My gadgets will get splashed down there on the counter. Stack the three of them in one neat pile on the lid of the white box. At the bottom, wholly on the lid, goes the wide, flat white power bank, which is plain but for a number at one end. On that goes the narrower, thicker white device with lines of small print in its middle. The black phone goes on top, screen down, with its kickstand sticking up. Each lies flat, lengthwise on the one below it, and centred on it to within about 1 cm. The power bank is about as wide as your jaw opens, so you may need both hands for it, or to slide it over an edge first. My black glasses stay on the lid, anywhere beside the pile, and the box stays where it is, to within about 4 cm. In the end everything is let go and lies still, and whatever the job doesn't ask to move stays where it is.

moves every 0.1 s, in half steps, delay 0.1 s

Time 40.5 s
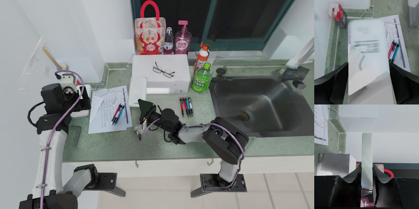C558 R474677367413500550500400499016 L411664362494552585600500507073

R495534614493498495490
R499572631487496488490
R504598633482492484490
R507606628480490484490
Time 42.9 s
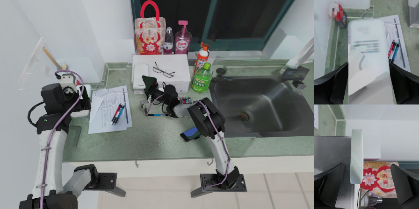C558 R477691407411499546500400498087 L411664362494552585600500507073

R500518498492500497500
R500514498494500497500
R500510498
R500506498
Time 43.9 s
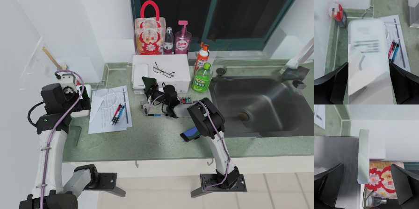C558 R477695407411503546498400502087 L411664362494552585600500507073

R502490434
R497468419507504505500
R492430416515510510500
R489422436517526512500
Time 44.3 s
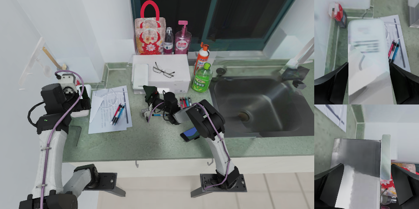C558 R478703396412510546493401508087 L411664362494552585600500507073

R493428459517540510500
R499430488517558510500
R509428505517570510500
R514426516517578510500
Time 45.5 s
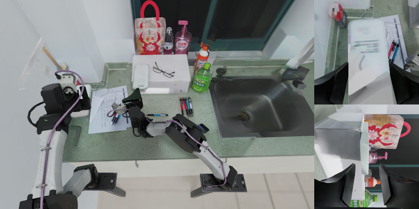C558 R470693395480500598501400500040 L411664362494552585600500507073

R525506493497546494495
R521506490497528494500
R511502489498518496500
R505500491498510496500
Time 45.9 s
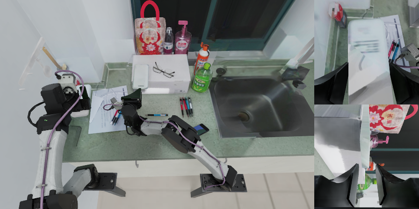C558 R474694396501500600499400500031 L411664362494552585600500507073

R499498492498506498500
R497498492
R495498491
R497500494
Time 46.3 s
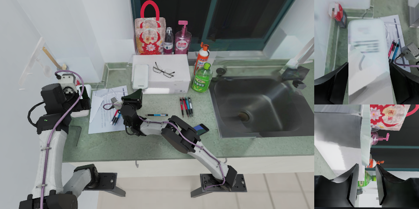C558 R474693395504501600499400501031 L411664362494552585600500507073

hold
hold
hold
hold
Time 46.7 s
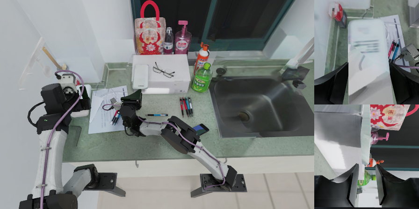C558 R474693394504501600498400501031 L411664362494552585600500507073

R497500506500498500470
R497500510500496502470
R492500519500488504485
R487502529502482504500
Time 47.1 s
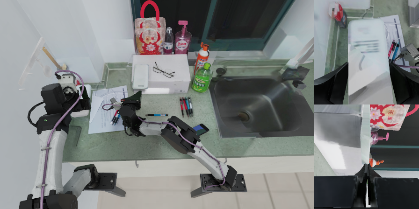C558 R473693394504501600499400501000 L411664362494552585600500507073

R485502539502478504500
R488502549502476504500
R495500558502474504500
R497496562502474504500
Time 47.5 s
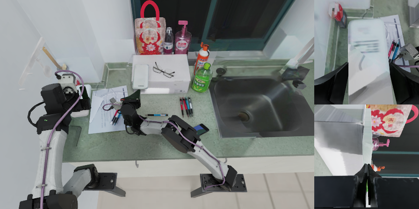C558 R471694398496502600499400502000 L411664362494552585600500507073

R495494562502472504500
R493494560502470504500
R493494562502468504500
R495494562502466504500
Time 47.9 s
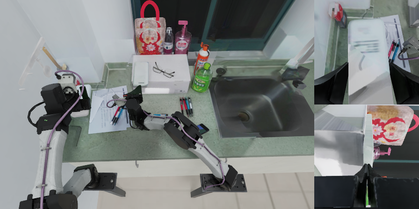C558 R472695406486502599500400502000 L411664362494552585600500507073

R495492560502466502500
R493492556502464502500
R493492543502468502500
R490492533502472502500
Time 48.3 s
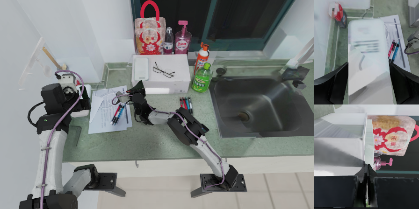C558 R473695414473503596500400503000 L411664362494552585600500507073

R491492521502480502500
R494494513502486502500
R497496510500490502500
R499496510500492502500
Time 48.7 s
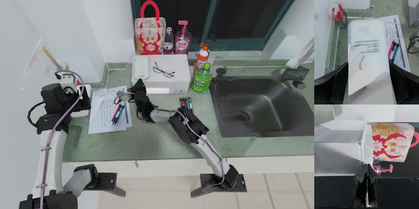C558 R471695416467502594500400503000 L411664362494552585600500507073

R501496510500492502500
R501496508500494502500
R503496508
R505496507
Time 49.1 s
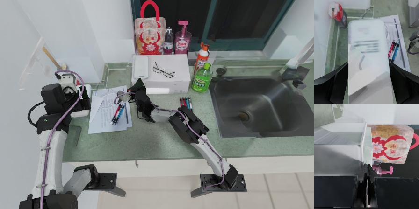C558 R471695417464502593501400503000 L411664362494552585600500507073

R505498505
R506498503
R506498503
R506498503
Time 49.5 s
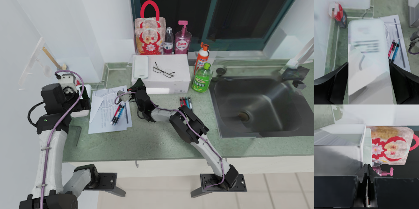C558 R471694417463502593501400503000 L411664362494552585600500507073

R506498503
R506498501
R506498501
R506498501
R506498501
R506498501
R504500500
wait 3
R501494490
R502490480
R501478454
R498466427
R500452397498498498514
R496438377498494500508
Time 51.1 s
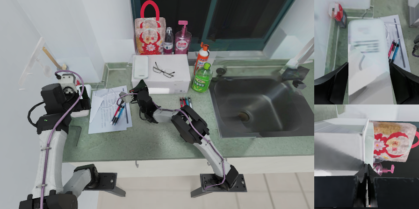C558 R476695412465508593497400507002 L411664362494552585600500507073

R502428359492490499513
R513420359490488501505
R535436357486488498515
R551456359482488496511
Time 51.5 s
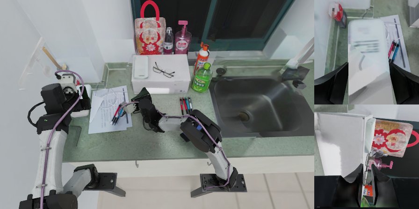C558 R481689391461518590492402516018 L411664362494552585600500507073

R563490354477490491516 L503498508
R570508351475490487510 L506498519
R572524347476490485510 L515496542500502500490
R576532346476490485500 L525490563502504500490
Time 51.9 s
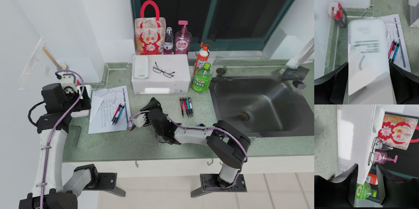C558 R495689369459534585484406530035 L411667363494555583600500507073

R580544348478490483500 L543478594508508501490
R586550353478492481500 L553464615516508502490
R594558364482494478500 L565462630520506500490
R603564373485496476500 L571468633520504500490
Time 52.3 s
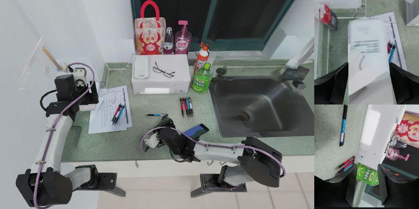C558 R510697346458548577473412540038 L419670377500558581600500500073

R598572399489498477500 L580476628520502500490
R588574420492498479500 L586482623520502500490
R558576450498500484500 L589486613520500498490
R534572470501500490500 L592488607521500496490
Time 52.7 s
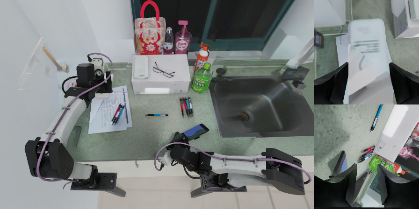C558 R526710331464559572462420546038 L434674394504558582600501494073

R508560485 L582486590521498496490
R489550493507498507500 L572484577519498496490
R476526497509496513500 L552476558519496496490
R470510500510496515500 L537470547518494498490
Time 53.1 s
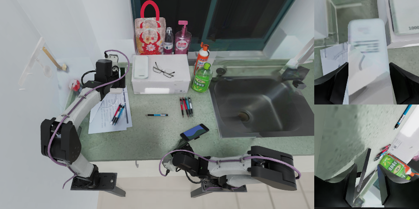C558 R531722330470563571457424549038 L445679403507556582600501491073

R468492500510496517500 L520464535516494498490
R472488501511496513500 L511462527514494498490
R478486497509496511500 L507462523514496498490
R480488498507496507500 L506466521512496497490
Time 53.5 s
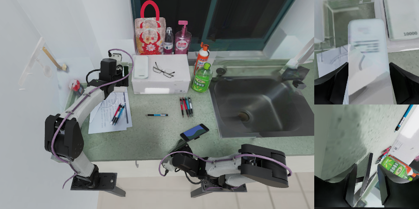C558 R529723330467561572461422548038 L448679406506555583600501492073

R484490496507494505500 L506468519512496497490
R484490496507494505500 L506468519512496497490
R488492497506496503500 L506472517510496497490
R492494499 L507478513508498499490
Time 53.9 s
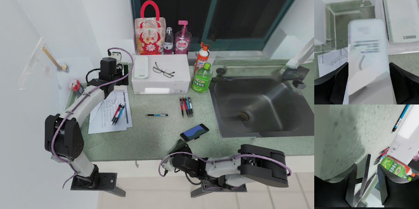C558 R528722330465559573462420546038 L448676407505552585600501493073

R494496499 L505490507
R496498500
L500506498
L498506498
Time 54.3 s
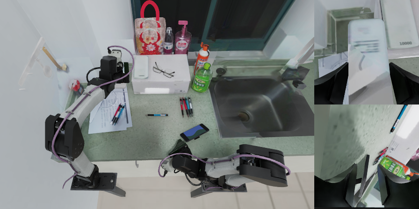C558 R527722329465558573462419545038 L449674409505550587600501494073

L500504498
hold
L500504498
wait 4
R502498504 L505500507
R505498509500504500500 L510498515
R516500518500510500500 L524492537
